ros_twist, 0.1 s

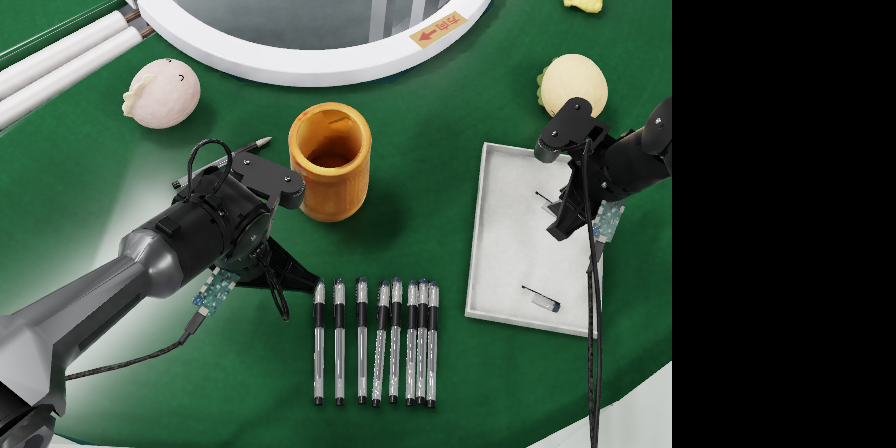R 453 -298 41, 20 24 -95, -77 64 0, 25. L 348 75 62, 18 -1 -98, 39 92 6, 20. Camera 7 -9 850, 45 -1 -89, 0 -100 2

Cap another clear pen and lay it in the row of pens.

right_twist: {linear: {x: 0.000, y: 0.000, z: 0.000}, angular: {x: 0.00, y: 0.00, z: 0.00}}
right_gripper: {position: 0.026}
left_twist: {linear: {x: 0.105, y: 0.068, z: 0.003}, angular: {x: -0.10, y: 0.04, z: -0.48}}
left_gripper: {position: 0.021}
